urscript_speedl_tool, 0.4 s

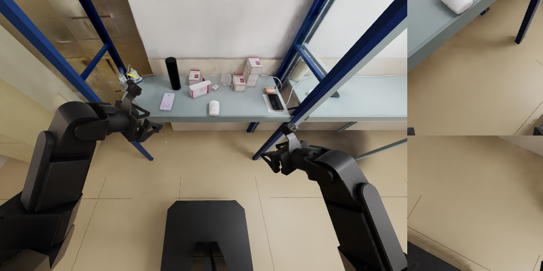R 238 417 183, -30 77 56, 88 0 47, 69. L -159 327 249, 52 67 53, 71 0 -70, 69. Base. Camera 627, 0 86 51, 100 0 0

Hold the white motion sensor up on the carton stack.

speedl(in_tool([0.000, 0.000, 0.000, 0.00, 0.00, 0.00]), a=5) # right
rq_move(75) # right
speedl(in_tool([0.000, 0.000, 0.000, 0.00, 0.00, 0.00]), a=5) # left
rq_move(77) # left
set_base([0.048, 0.006, 0.000])
